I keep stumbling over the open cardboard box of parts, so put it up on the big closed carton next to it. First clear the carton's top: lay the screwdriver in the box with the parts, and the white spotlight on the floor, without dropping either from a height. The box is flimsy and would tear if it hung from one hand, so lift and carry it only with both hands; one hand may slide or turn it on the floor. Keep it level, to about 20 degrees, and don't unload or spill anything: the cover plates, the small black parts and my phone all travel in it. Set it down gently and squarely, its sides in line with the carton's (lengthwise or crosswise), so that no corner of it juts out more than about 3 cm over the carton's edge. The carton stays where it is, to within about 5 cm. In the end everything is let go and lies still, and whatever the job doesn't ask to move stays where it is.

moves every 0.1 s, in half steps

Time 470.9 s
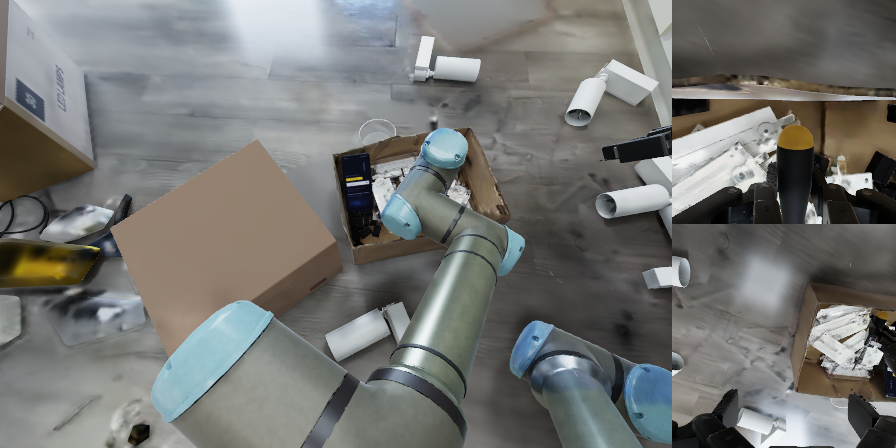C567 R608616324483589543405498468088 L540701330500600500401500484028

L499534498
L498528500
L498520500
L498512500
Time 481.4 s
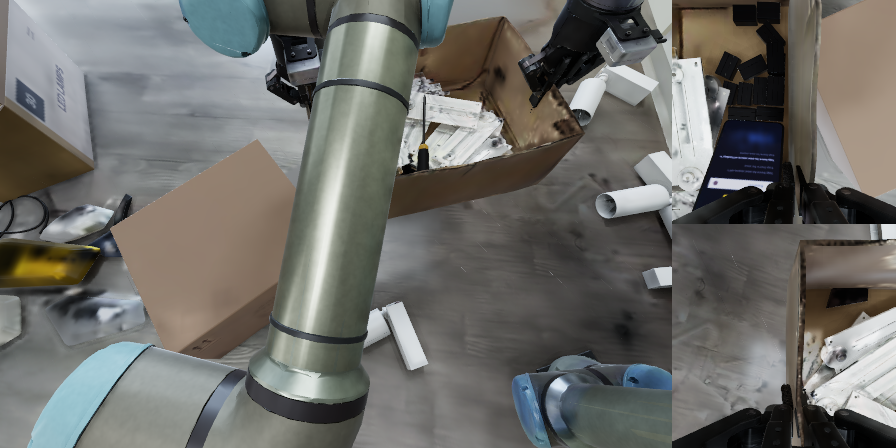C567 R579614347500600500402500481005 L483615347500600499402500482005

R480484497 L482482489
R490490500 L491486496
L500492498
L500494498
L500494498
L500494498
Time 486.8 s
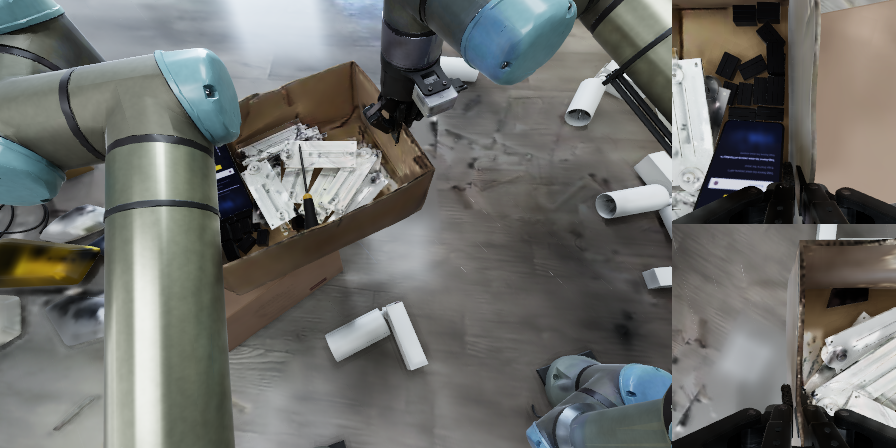C567 R520621337500600500409500459005 L427621315500600500409500460005

R470504495500496500495 L471508483500496500495
R470504495 L471508483
R468506494500496500495 L471506485498496500495
R468506494500496500495 L471506483
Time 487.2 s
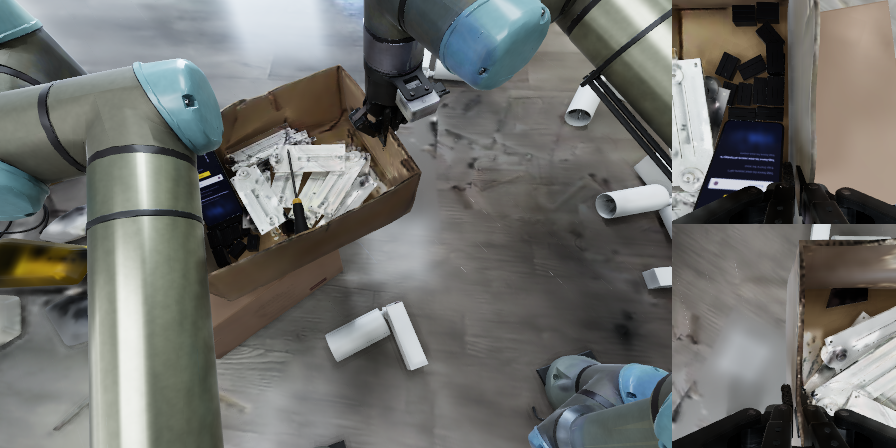C567 R514622336500600500409500458005 L422622312500600500409500458005

R470506495 L471506483500496500495
R470506497500496500495 L471508483
R470506497 L471508483500496500495
R470506495500496500495 L471506483500496500495
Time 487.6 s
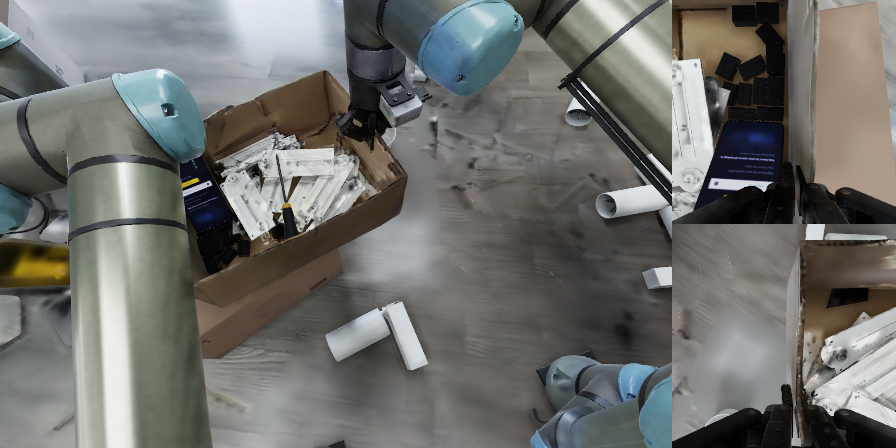C567 R509623335500600500410500455005 L417623309500600500410500456005

R470504495500496500495 L473506483500494500495
R468504494 L471506483
R468506494500496498495 L471508485498496500495
R469506492 L471508485
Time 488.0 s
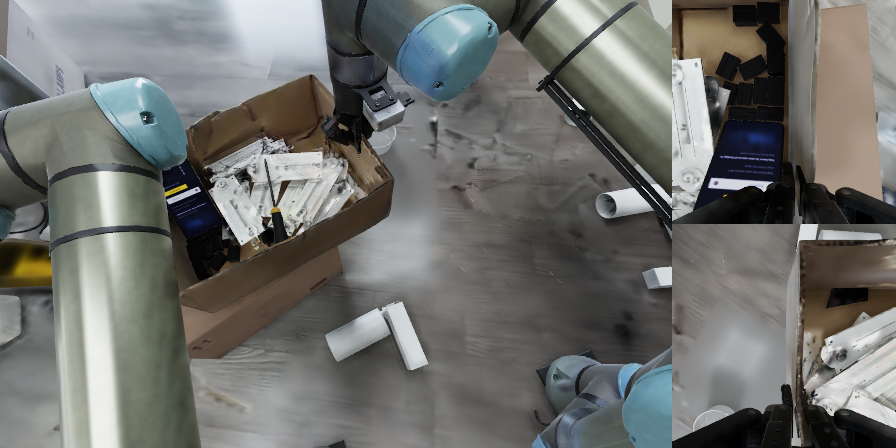C567 R503624334500600500411500453005 L411623306500600500412500453005

R470506495500496500495 L473508483498496500495
R468506494498496500495 L473506483
R468506494 L471508483500496500495
R468506494500496500495 L471506483
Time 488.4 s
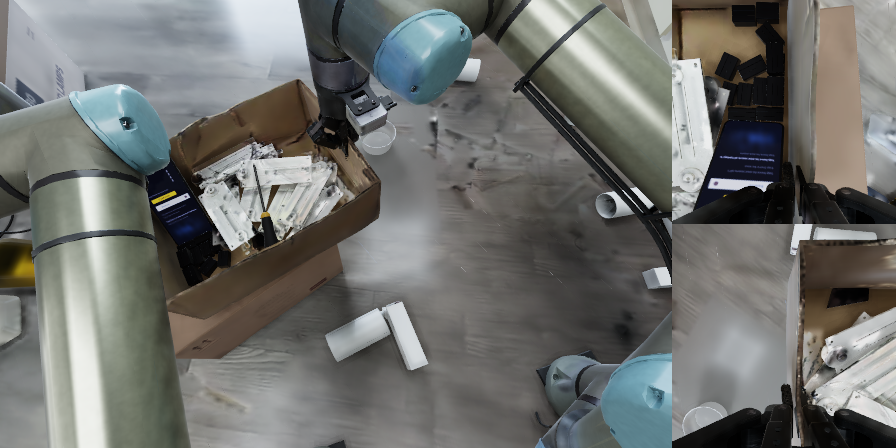C567 R497624333500600500413500452005 L406624303500600500412500452005

R471506493 L473508483500496500495
R468506494500496500495 L473506483
R468504494 L471508483500494500495
R468506494498496500495 L471506483
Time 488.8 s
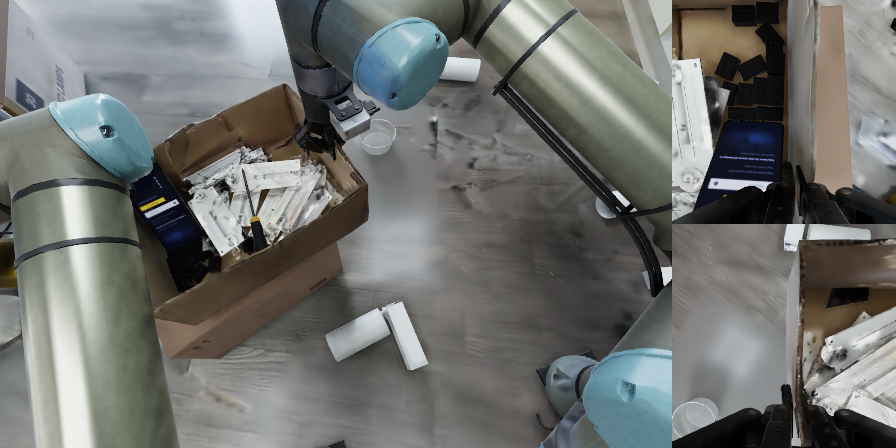C567 R492625332500600500413500450005 L401625300500600500414500450005

R468506494500496500495 L473508485
R468506494 L471506483499496498495
R468506494500496500495 L471508483
R468506494498496500495 L473508483499496498495
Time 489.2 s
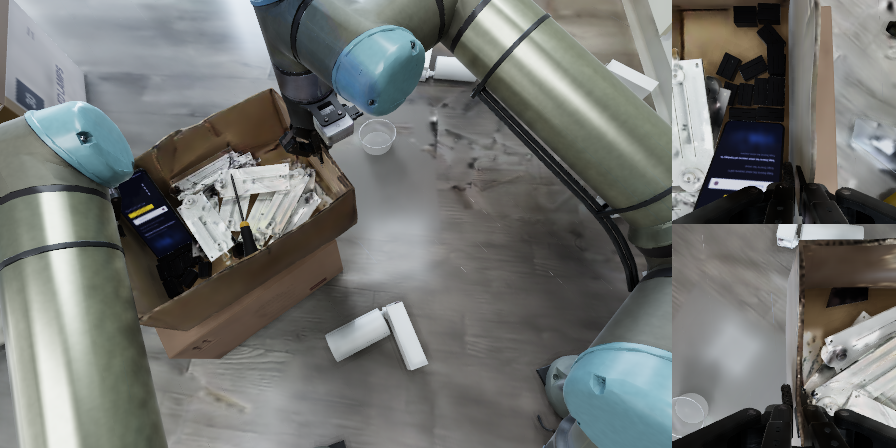C567 R486626331500600500415500448005 L396626297500600500415500448005

R470506495 L473508485500496500495
R471506493500496498495 L471508485
R469508492500496500495 L471510485
R471508493 L473510485500498500495
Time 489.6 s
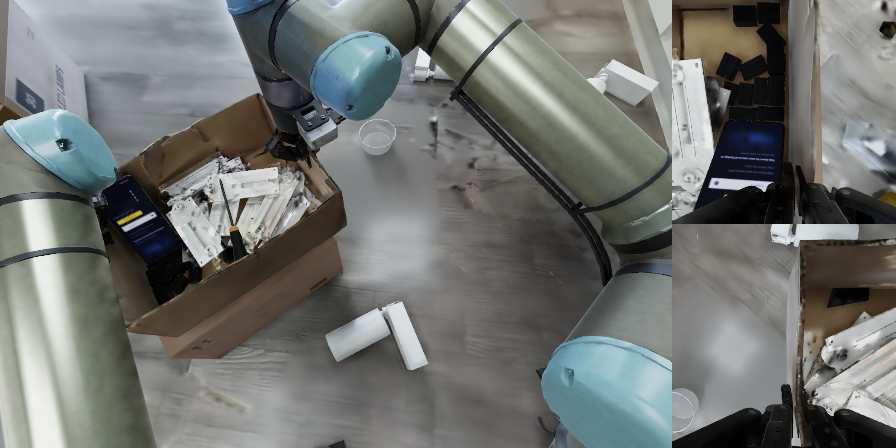C567 R480627330500600500416500446005 L391626294500600500416500446005

R480506497 L483508492
R483504496500498498495 L484508490498496500495
R483504496500496498495 L484506490
R481504495 L482506489
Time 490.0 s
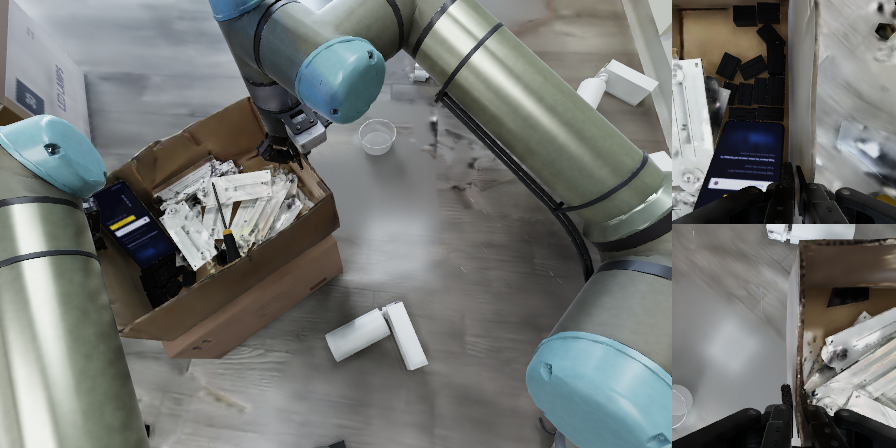C567 R476627330500600501417500445005 L388627292500600500417500445005

R483506496 L483506492500498500495
R484506496 L485508492
R484508496498498500495 L485510492
R488506497 L489508493
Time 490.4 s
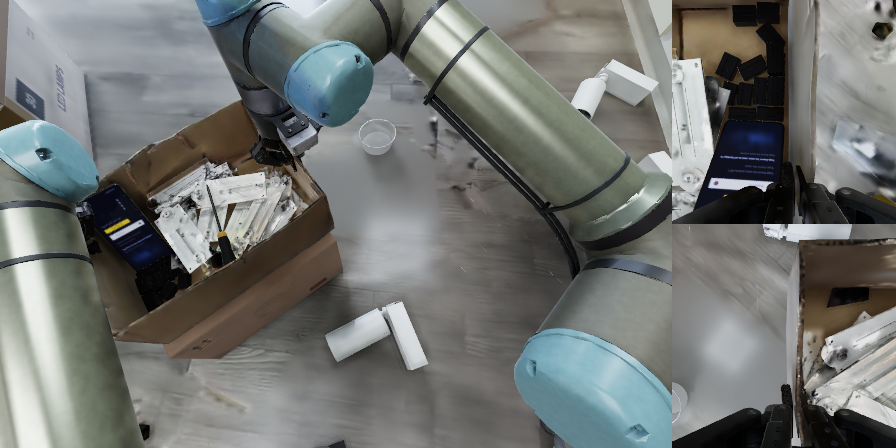C567 R473628329500600500417500444005 L386628291500600500417500444005

R490508498 L491510496
R492510498 L493514496500498500495
R492512498 L493516496
R494512499 L493514496
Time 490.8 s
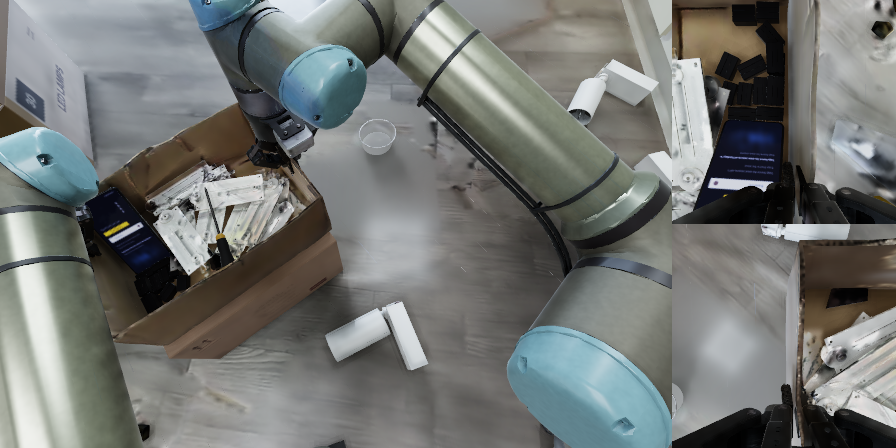C567 R472629329500600500418500443005 L384630290500600500418500443005

R494510499 L495510497
R496510499 L495510497
R496508499500498500495 L497510497
R499508498 L497508497
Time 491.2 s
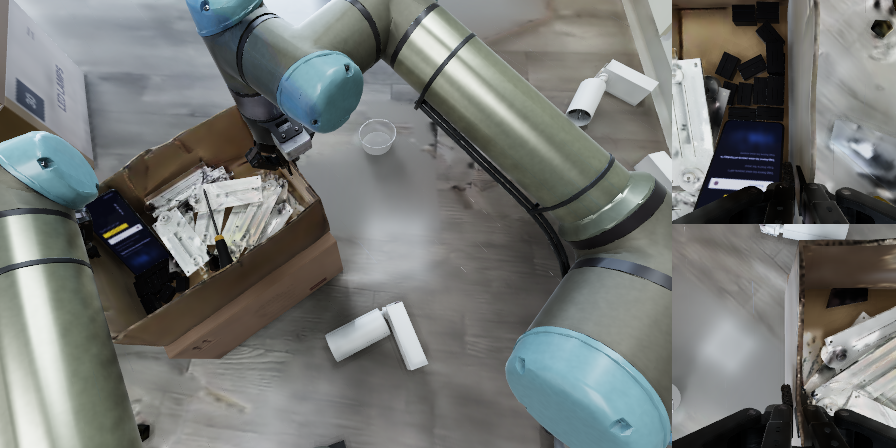C567 R471631329500600500418500443005 L384631290500600500418500443005

R500510498 L499510498
R500506498 L498510500
R500504500 L500508500
R500504498 L500508500
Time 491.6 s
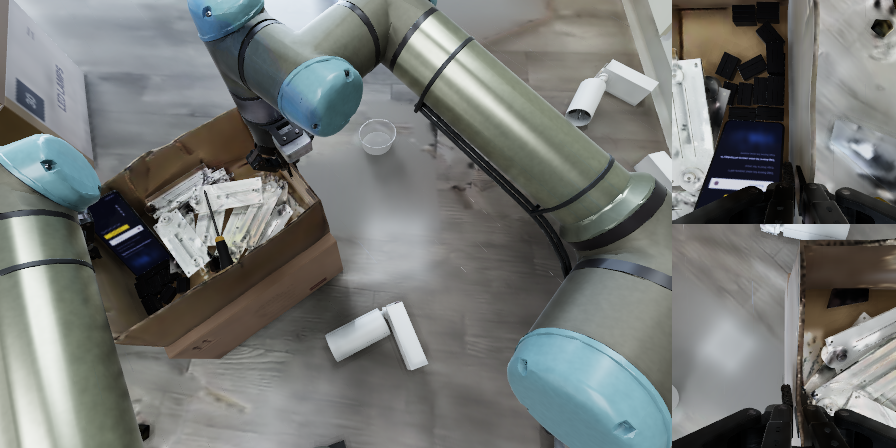C567 R471632329500600500418500443005 L383632290500600500418500443005

R500506498 L499510498
R500508498 L499510498
R500504498 L498508500
R500504500 L500508500
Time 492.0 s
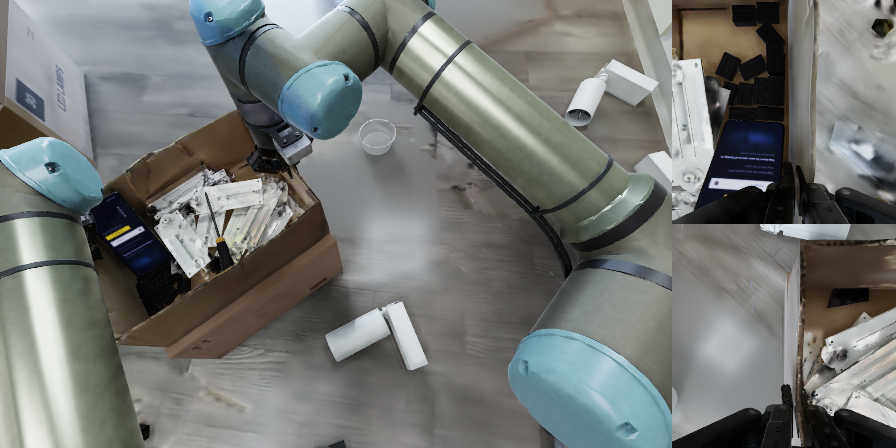C567 R471633329500600500418500443005 L383633289500600500418500443005

R500504500 L500508500
R500506498 L500510498
R500506498 L500508498
R500506498 L500506498
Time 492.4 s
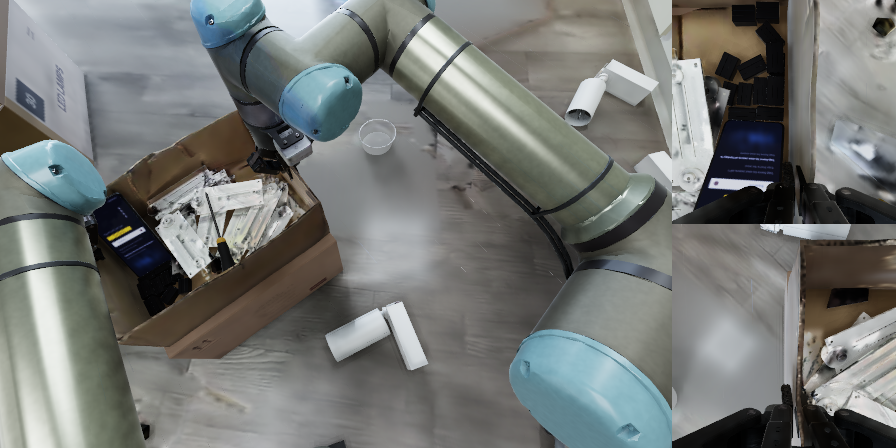C567 R471634329500600500418500443005 L383634289500600500418500443005

L500504498
hold
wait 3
R500500498500500500533 L500502500498498500533
R500500498500500500533 L500500500498498500533
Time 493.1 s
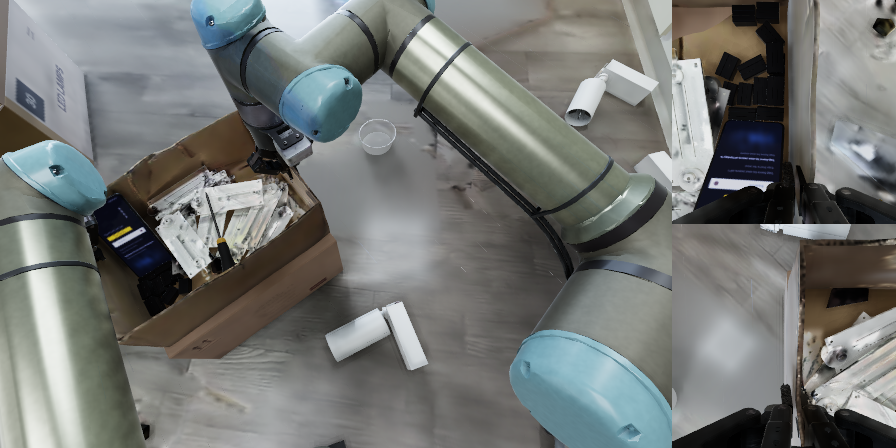C567 R471634329500600500418500443013 L383634289500600500418500443011

R502500499500500500532 L500500500498498500533
R502498500500500500518 L498502500500500500521
R502480500500500502505 L498484500500500500508
R501462502501500502500 L500464500
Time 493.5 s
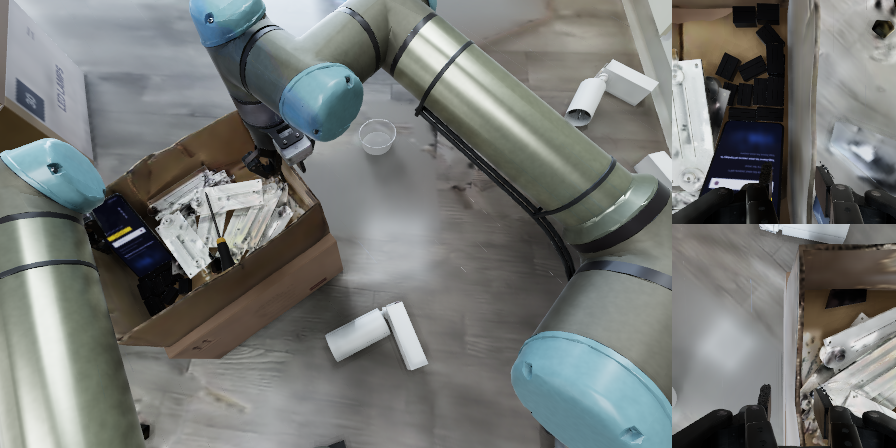C567 R471632328499600500418499443038 L383632289500600500418500443038

R502430500504500507500 L502428499
R504410499508500510500 L503408497
R527406484509500513500 L520404476
R549414469509500513500 L537416458
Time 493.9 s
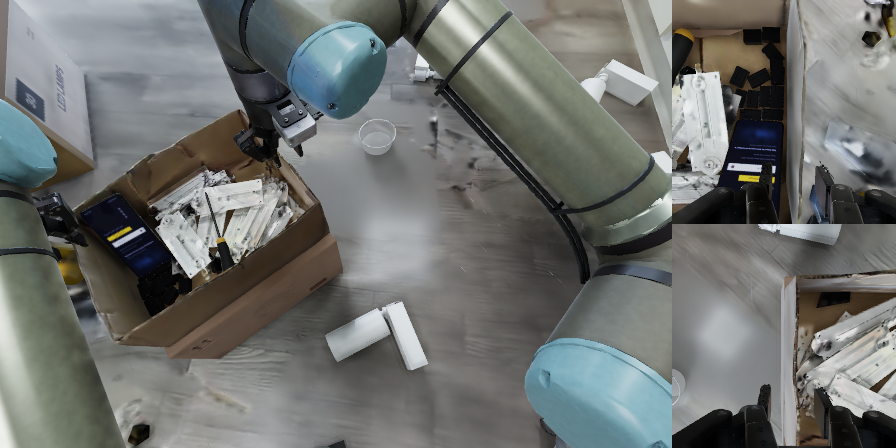C567 R473617327493600505418497443038 L385617287500600500418500443038

R554440466506500510500 L543440453
R542456473504500507500 L534452463
R521482489 L517478482
R509492496 L508490492
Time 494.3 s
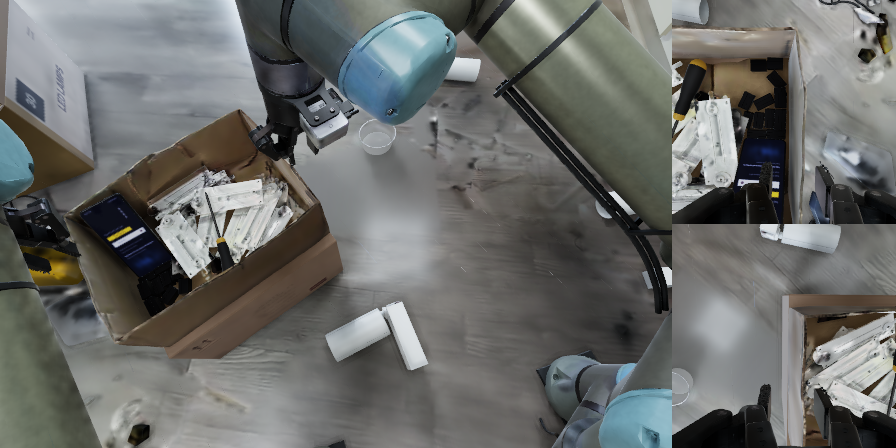C567 R480609322489599508418495443038 L391610281500600500418500443038

hold
hold
hold
hold
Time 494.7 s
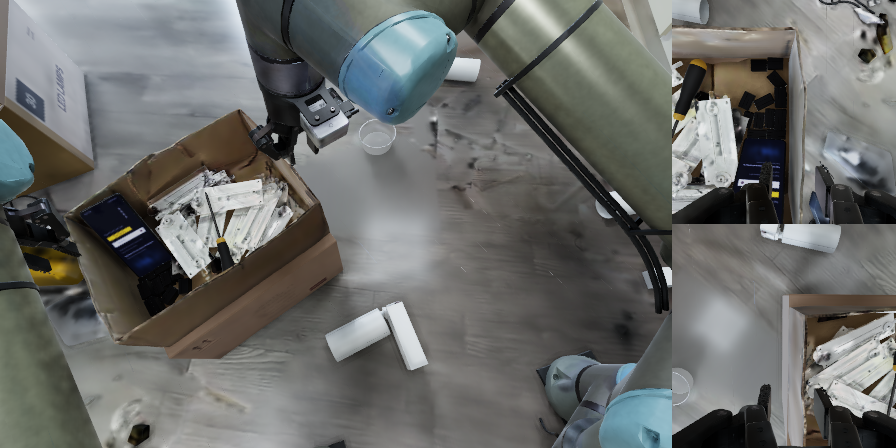C567 R480609323489599508418495443038 L391610281500600500418500443038

hold
hold
hold
hold
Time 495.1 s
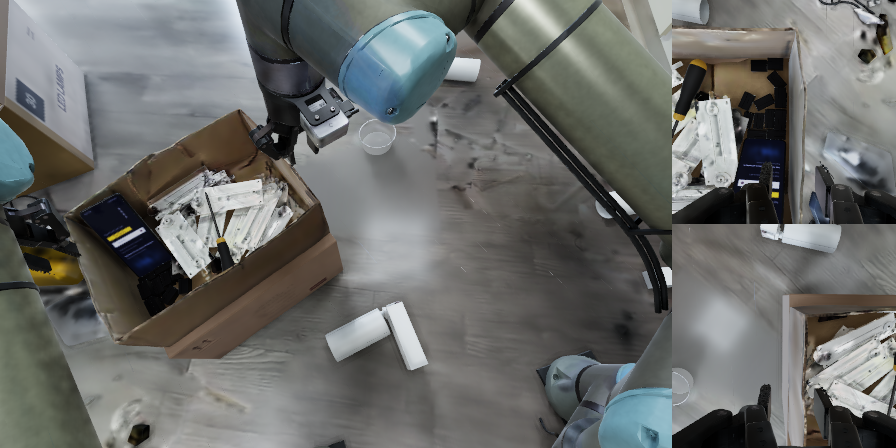C567 R480610323489599508418495443038 L391610281500600500418500443038

hold
hold
hold
hold
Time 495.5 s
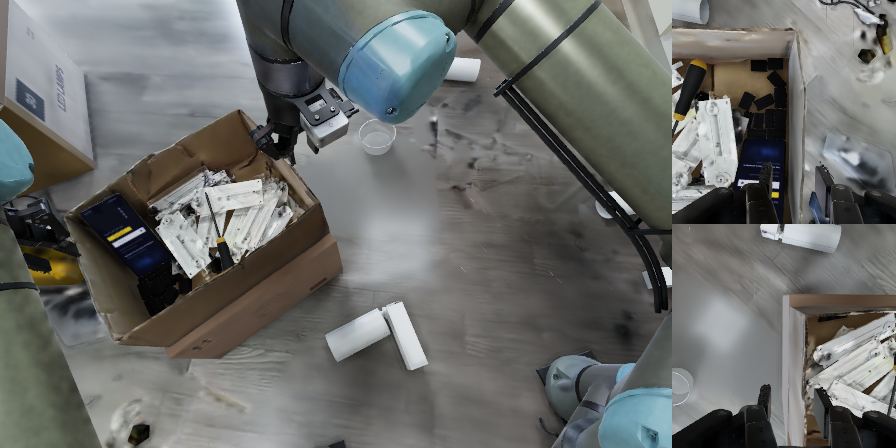C567 R480610323489599508418495443038 L391610281500600500418500443038

done
